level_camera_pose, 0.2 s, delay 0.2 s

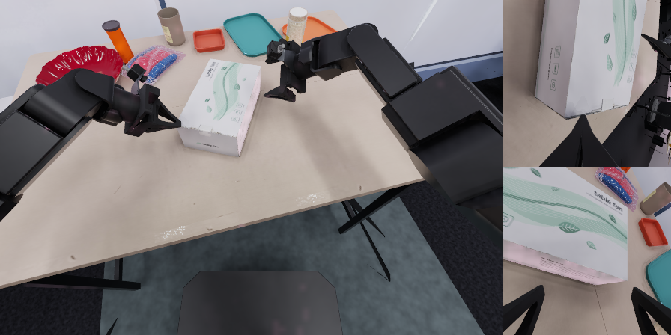R 43 388 488, -72 60 35, 5 -46 89, 88. L -172 387 338, 68 70 22, 72 -69 -3, 0. Base. Camera 491, -1 87 50, 100 1 0
R511597372428560535505454589088 L457597334568570522572431497000 B500500500

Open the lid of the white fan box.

R511601375438566542491441580088 L457599334568570523572431498000
